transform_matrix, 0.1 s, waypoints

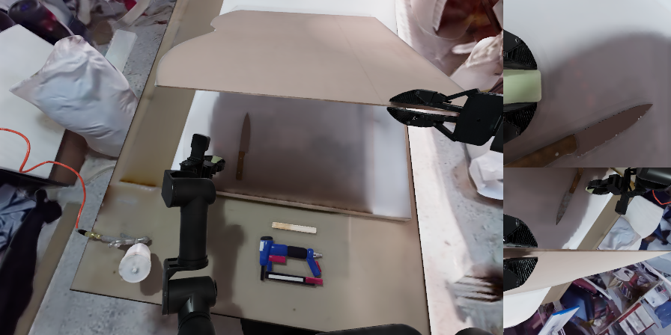R 463 -240 522, 71 54 -46, 65 -25 72, 11. L 648 181 69, 51 -33 -79, -54 -84 0, 39. Camera 229 94 948, 38 -5 -92, -23 -97 -5
right matrix: -0.273 0.651 0.708 0.463 0.804 -0.250 0.539 -0.240 0.528 0.717 -0.456 0.522; gripper: 0.011
left matrix: 0.669 -0.539 0.511 0.648 -0.428 -0.842 -0.328 0.181 0.607 0.000 -0.794 0.069; gripper: 0.039

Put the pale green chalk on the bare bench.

right matrix: -0.276 0.647 0.711 0.462 0.805 -0.249 0.539 -0.239 0.526 0.720 -0.452 0.521; gripper: 0.000
left matrix: 0.669 -0.539 0.512 0.648 -0.434 -0.842 -0.320 0.182 0.603 -0.008 -0.797 0.075; gripper: 0.000
